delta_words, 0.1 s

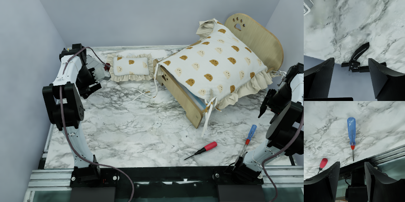R 477 817 389, -1 100 -2, 83 0 -56, 47. L -342 854 555, 3 100 7, 39 6 -92, 64. Camera 957, -1 87 50, 100 2 0

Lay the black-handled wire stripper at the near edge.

R right 0 tipaway 0 open 1 L left 28 up 17 near 33 tipnear 3 cw 16 close 1
